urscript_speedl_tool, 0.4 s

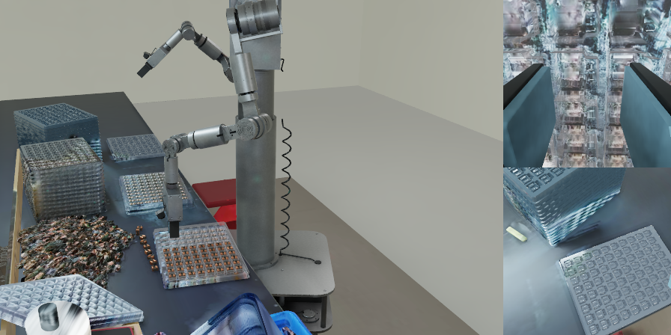R -481 481 2570, -72 69 6, 5 -3 100, 82. L -250 830 1678, 0 100 -6, -24 5 97, 31. Base. Camera 885, 0 34 94, 100 0 0

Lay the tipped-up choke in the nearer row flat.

speedl(in_tool([0.000, 0.000, 0.000, 0.00, 0.00, 0.00]), a=5) # right
rq_move(0) # right
speedl(in_tool([0.223, 0.201, -0.087, -0.09, -0.02, 0.29]), a=5) # left
rq_move(161) # left
set_base([0.000, 0.000, 0.000])
